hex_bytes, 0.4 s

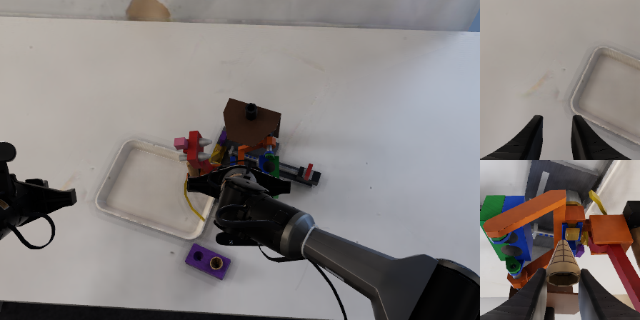R -15 720 304, -3 84 53, -100 -4 2, 23. L -331 626 249, -8 80 59, 99 3 11, 22. Camera 873, -2 90 43, 100 2 0

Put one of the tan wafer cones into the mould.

6E961585891484A928C91800800800800800800C53
